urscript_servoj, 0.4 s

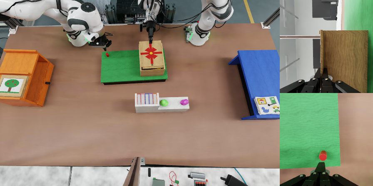R joints -63 56 114 -157 -55 114 94, 207 -240 165, 0 0 -100, 2 -100 0, 0. L joints -65 35 -43 -136 88 65 -76, 158 98 173, 100 -5 0, 0 1 -100, 5. Camera 853 32 1049, -32 -1 -95, 0 100 -1
servoj([-1.1011, 0.9723, 1.9815, -2.7435, -0.9669, 1.9871, 1.6475]) # right
rq_move(254) # right
servoj([-1.1274, 0.6119, -0.7465, -2.3664, 1.5341, 1.1387, -1.3234]) # left
rq_move(240) # left

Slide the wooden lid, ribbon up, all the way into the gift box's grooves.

rq_move(140) # right
servoj([-1.1296, 0.6130, -0.7477, -2.3610, 1.5244, 1.1340, -1.3315]) # left
rq_move(152) # left
